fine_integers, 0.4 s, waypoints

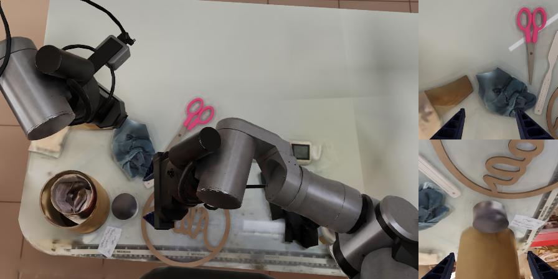R 291 104 104, -5 45 -89, -99 -11 0, 70. L 443 173 189, 31 -20 -93, -56 -83 -1, 50. Camera 134 -23 1035, 29 2 -96, 6 -100 0
29142,10411,10379,-20730,18586,4973,6968,44288,17274,18946,28528,-8825,5567,5035

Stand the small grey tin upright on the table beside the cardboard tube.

29321,9484,11880,-20717,18547,4942,6990,44282,17255,18940,28546,-8802,5582,5034
